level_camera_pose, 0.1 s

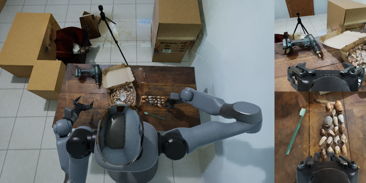R 229 1177 313, -34 94 3, 6 -1 100, 25. L -376 1055 330, 22 58 79, 96 3 -29, 103. Camera 1211, 0 94 34, 100 0 0
R557794328466594503506499600025 L406764332522558579596503471103

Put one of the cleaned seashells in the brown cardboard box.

R556798328466594503506499600024
